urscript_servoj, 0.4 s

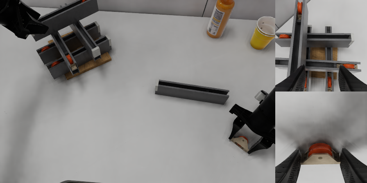R joints -3 114 -58 13 60 27, 259 -276 16, -30 23 -93, -62 -78 1, 49. L joints 9 102 -85 -39 59 75, 442 258 209, 40 -48 -78, -76 -64 1, 42. Camera 25 -23 687, 47 5 -88, 10 -100 0
servoj([-0.0597, 1.9917, -1.0195, 0.2293, 1.0537, 0.4791]) # right
rq_move(129) # right
servoj([0.1566, 1.7861, -1.4856, -0.6862, 1.0360, 1.3111]) # left
rq_move(148) # left

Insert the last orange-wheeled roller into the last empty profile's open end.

servoj([-0.0625, 1.8717, -1.0384, 0.2245, 1.1550, 0.5035]) # right
rq_move(239) # right
rq_move(147) # left
